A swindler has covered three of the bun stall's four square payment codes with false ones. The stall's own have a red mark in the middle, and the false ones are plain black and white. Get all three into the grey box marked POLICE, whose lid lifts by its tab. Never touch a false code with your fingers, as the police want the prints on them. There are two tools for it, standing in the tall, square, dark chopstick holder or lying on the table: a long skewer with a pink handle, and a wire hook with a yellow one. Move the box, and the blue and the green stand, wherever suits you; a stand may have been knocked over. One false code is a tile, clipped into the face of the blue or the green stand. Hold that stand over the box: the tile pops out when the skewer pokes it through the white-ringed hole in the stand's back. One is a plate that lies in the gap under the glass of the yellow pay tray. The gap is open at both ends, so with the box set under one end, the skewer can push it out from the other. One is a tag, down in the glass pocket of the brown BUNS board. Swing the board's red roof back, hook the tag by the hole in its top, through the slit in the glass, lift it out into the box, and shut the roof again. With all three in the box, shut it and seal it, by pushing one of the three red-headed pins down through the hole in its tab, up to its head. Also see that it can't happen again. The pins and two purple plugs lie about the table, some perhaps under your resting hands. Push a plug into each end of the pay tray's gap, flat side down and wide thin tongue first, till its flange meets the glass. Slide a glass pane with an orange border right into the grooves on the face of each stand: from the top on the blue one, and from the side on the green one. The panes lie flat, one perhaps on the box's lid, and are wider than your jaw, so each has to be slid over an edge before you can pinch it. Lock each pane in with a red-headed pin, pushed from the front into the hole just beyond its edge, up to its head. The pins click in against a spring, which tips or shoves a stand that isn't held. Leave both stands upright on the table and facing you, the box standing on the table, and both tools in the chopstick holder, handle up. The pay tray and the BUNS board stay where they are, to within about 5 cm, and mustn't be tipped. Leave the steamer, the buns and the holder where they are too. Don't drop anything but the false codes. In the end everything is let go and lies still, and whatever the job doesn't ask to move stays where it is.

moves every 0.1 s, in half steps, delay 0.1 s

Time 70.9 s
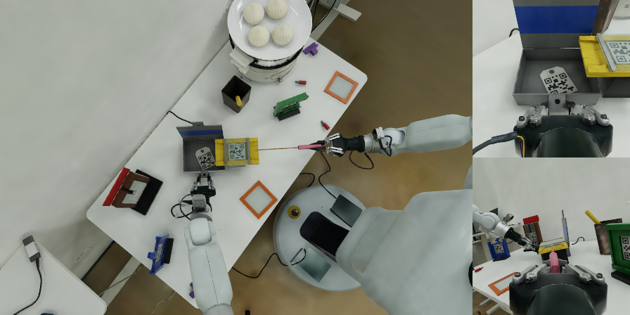C581 R568766302400503495496526597016e701693307 L468785279497569572600501504030e495674162

R502502496
R502502496
R502502496
hold
hold
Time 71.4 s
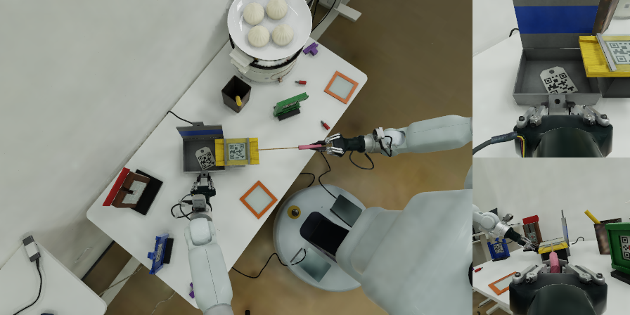C581 R569766302400503496497526597016e701693306 L468785279497569572600501504030e495674162

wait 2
R498506500
R496512500
R496514502
R494514501e512526459
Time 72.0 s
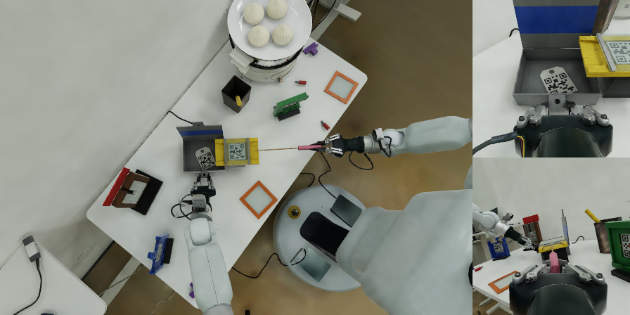C581 R569768302400503496497526597016e701694305 L468785279497569572600501504030e495674162

R492514499e515532449
R493512507498504500490
R496512504
R492506503e507520467
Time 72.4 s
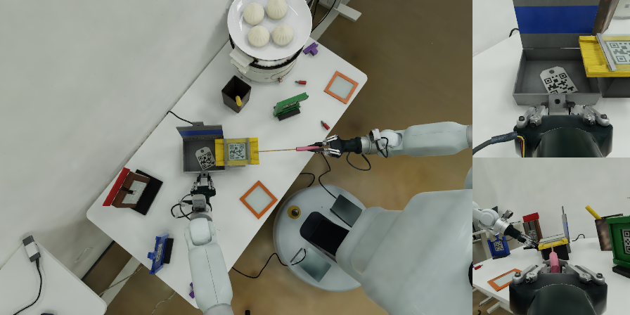C581 R567770301400504495496526596016e702700298 L468785279497569572600501504030e495674162

R486502503e506526456
R487502505
R488502503
R486500503
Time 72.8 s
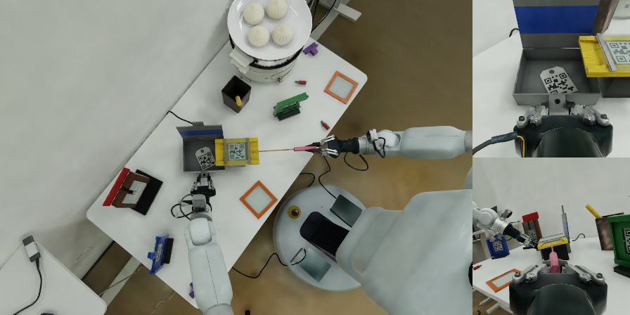C581 R565771301400504495496526596016e703703293 L468785279497569572600501504030e495674162

R484500502e499524466
R484500500e500528458
R486500503
R486500503
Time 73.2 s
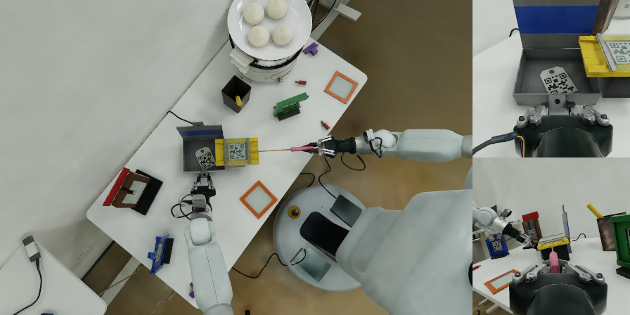C581 R562771301400504495496526596016e702707288 L468785279497569572600501504030e495674162

R484500502
R484500502e493522473
R484500500e491524467
R485500505
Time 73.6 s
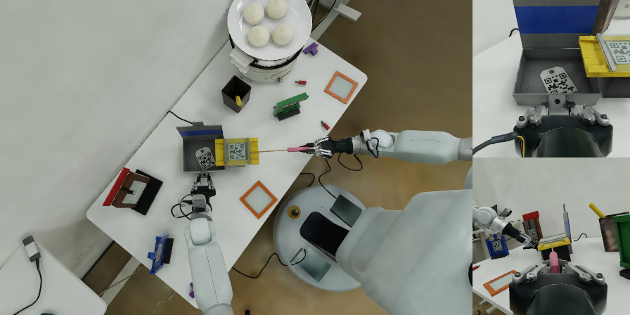C581 R559771301400504495496526596016e701709286 L468785279497569572600501504030e495674162

R486502503500502502490
R484500502
R482500500
R482500498e488518481
